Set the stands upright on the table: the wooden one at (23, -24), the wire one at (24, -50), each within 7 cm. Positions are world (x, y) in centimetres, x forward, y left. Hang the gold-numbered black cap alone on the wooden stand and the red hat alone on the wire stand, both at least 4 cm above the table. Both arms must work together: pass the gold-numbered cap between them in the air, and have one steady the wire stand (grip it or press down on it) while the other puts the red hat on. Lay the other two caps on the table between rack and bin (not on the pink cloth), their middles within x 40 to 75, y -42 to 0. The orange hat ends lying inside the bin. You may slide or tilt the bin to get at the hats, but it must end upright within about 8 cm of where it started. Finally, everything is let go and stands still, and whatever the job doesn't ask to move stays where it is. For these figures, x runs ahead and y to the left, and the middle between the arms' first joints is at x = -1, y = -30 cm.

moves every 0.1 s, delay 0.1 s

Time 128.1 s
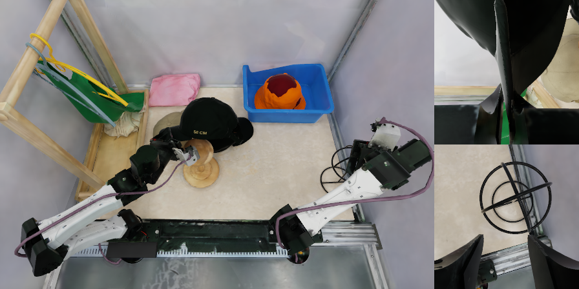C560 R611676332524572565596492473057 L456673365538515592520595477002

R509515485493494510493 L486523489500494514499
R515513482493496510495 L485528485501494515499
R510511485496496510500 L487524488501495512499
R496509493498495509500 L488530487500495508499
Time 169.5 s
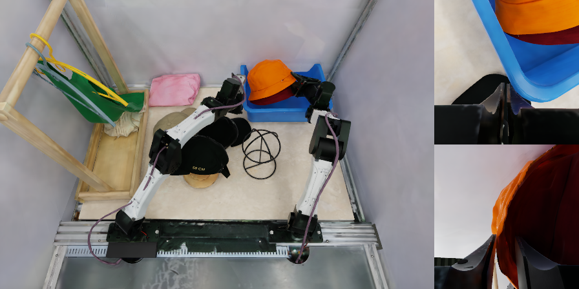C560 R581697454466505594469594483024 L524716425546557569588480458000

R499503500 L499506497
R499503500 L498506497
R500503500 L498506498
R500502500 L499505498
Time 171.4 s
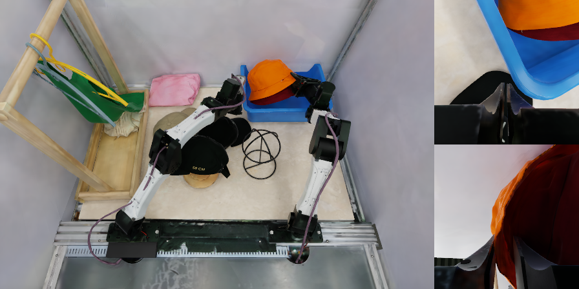C560 R581697454466505594469593483015 L523717425544559568589481459000

R498501504501500500491
R498500502501500500495
R500507501
R500507501
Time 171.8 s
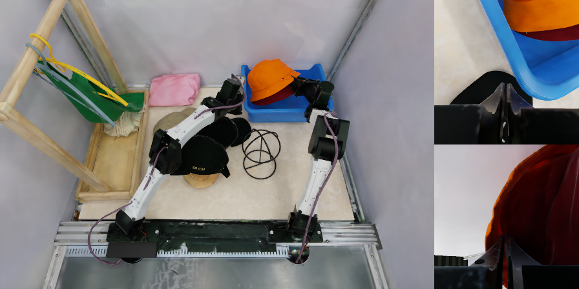C560 R580696455465503594468594485002 L523717425544559568589481459000

R500507501
R501507501
R501507501
R501507501
R501506501
R502502506
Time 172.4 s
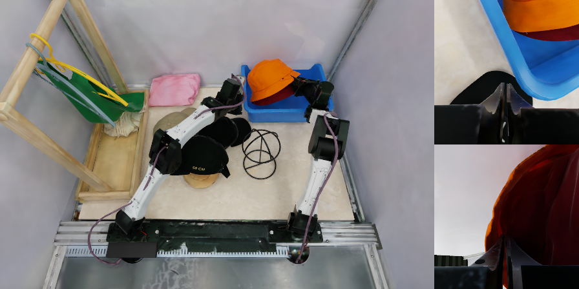C560 R580696455465503594468594485002 L523717425544559568589481459000

R502498512
R502493515
R502488515
R500482512
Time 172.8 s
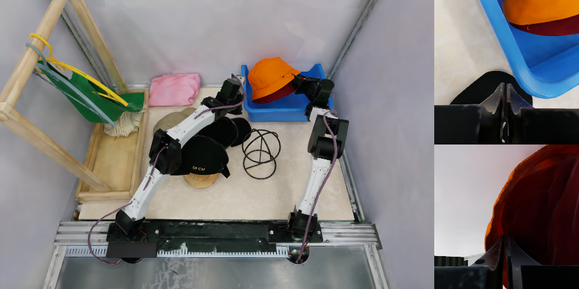C560 R581695458464503593468594485002 L523717425544558568589481458000

R498478512
R496471511
R493465510501503499499
R491456507503503499499
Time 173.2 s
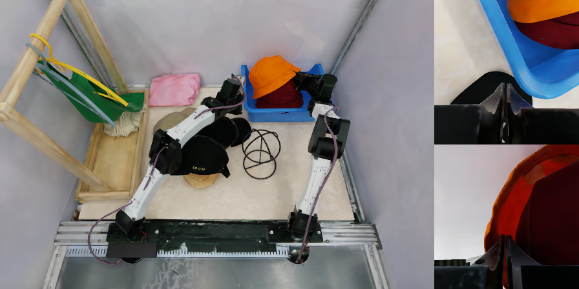C560 R582693460463507592468593480002 L523717425545558568589481458000

R489446504504503499499
R487433500505504499499
R486420496507504499499
R486421495508504499499
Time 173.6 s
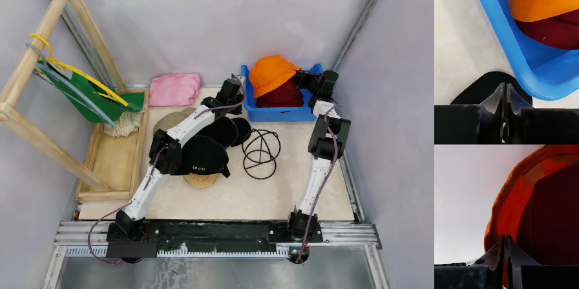C560 R582693461462512592468592475002 L523717425545558568589481458000

R487423495510503499499
R489426495512502500499
R490427495513501500499
R490428495513501500499
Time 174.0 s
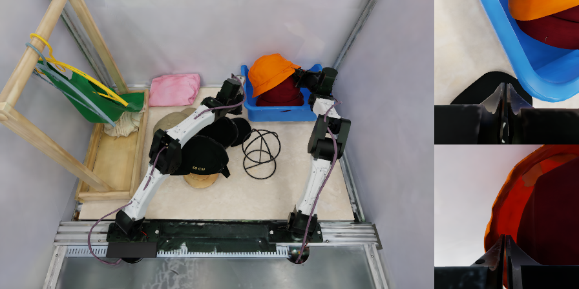C560 R581691461464516592469591472002 L523717425545558568589481458000

R490427495513501500499
R491429494513501500499
R491416489514501500499
R495422482510500500499
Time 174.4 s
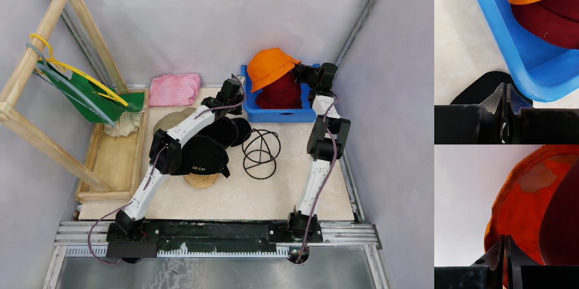C560 R578680461466510593468592478002 L523718425544558568589481458000

R502439481503500500499
R506460484497500500499
R507494492491500501499
R509521498487500502499
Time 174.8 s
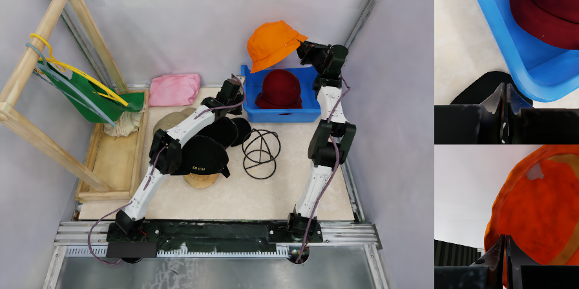C560 R575648455466495594470595495002 L523718425544558568589481458000

R510539504486500502499
R510545506486500502499
R510541506488500501499
R510539506489500501499
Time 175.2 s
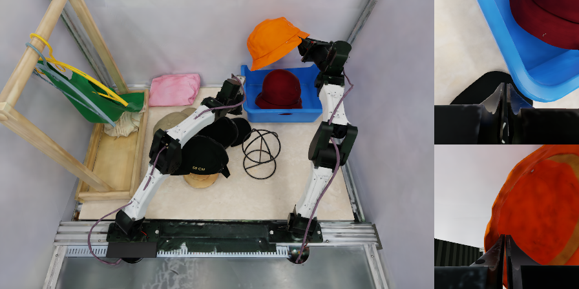C560 R575646454465497594470595492002 L523718425544558568589481458000

R509537506490499501499
R507533505492499501499
R506529505494499500499
R503526505495499500499
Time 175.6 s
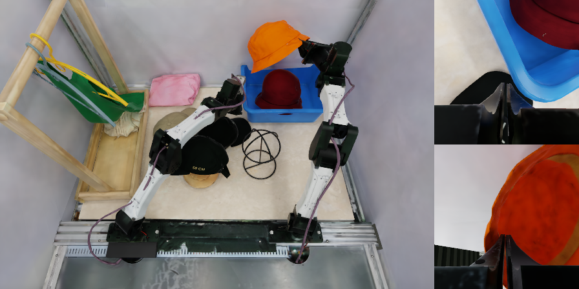C560 R577650454466501594468594487002 L523718425544558568589481458000

R499519504497498500499
R496508502
R496498499
R497492498
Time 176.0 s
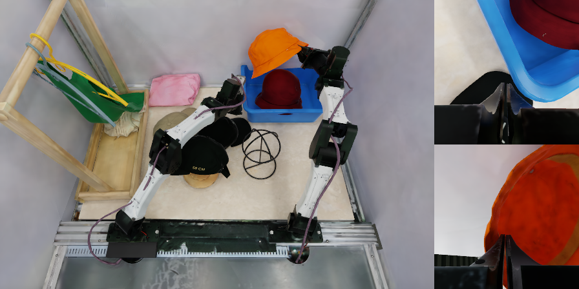C560 R578658456466506594468593482002 L523718425544558568589481458000

R498492498
R499492499
R499492499
R500492499
R501492499
R501492499
R500492499
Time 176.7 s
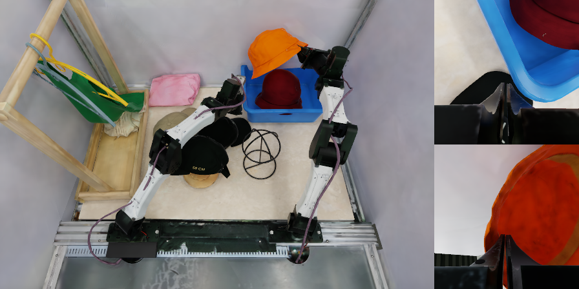C560 R577657455465506593468593482002 L523718425544558568589481458000

R499493499
R500494499
R501494499
R501495499
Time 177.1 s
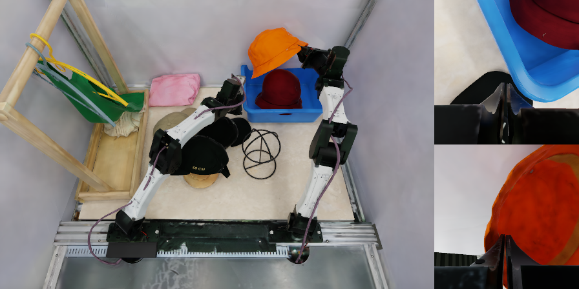C560 R577657455465505594468593483002 L523718425544558568589481458000

R500495499
R499495499
R500495499
R500495499
R500495499
R500496499
R500496499
R500497499
R500497499
R500498499
R500498499
R500498499
R500498499
R500498499
R500498499
R491484482503501493499
R483470465506501485499
R475459449508501479499
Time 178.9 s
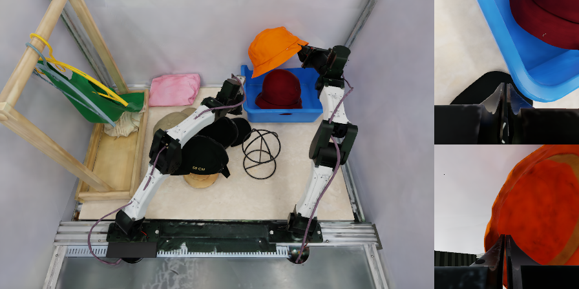C560 R577655454465505594470594484002 L523718425544558568589481458000

R470454443510500475499
R472470449507500475499
R478494460502501477499
R486517473497502480499
